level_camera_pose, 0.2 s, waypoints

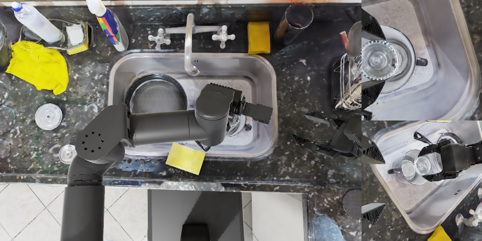R 310 736 78, -54 76 36, 54 -1 84, 67. L 122 867 122, 19 98 -7, -32 0 -95, 68. Camera 1017, -6 99 13, 100 6 0
R577684269446576536554499584067 L530717280519598493468500405068

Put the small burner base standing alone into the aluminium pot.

R577684269446576536554499584068 L531717280519598493468500405028
